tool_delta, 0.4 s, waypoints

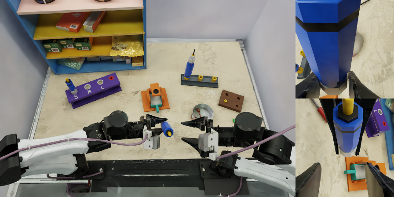R 123 654 239, -95 27 14, -4 -59 80, 47. L 62 718 289, 98 15 15, 4 59 -81, 28. Camera 949, 0 87 49, 100 0 0

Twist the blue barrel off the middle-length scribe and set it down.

R502506502497501499501 L500500500500500500472
